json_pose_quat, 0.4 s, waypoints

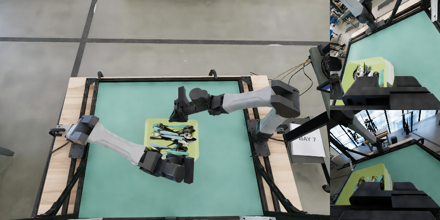R 58 -8 133, -8 91 -41, 94 -6 -33, 5. L -123 -40 125, 28 -66 -69, -90 6 -42, 7. Camera -297 19 1019, 42 0 -91, -1 -100 -1
{"right": {"position": [0.058, -0.008, 0.133], "rotation": [0.461, -0.671, -0.506, -0.285], "gripper": 0.005}, "left": {"position": [-0.123, -0.040, 0.125], "rotation": [0.104, 0.573, -0.721, 0.377], "gripper": 0.007}}

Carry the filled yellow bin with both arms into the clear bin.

{"right": {"position": [0.062, -0.011, 0.120], "rotation": [0.451, -0.683, -0.504, -0.276], "gripper": 0.032}, "left": {"position": [-0.119, -0.038, 0.122], "rotation": [0.105, 0.574, -0.724, 0.368], "gripper": 0.030}}
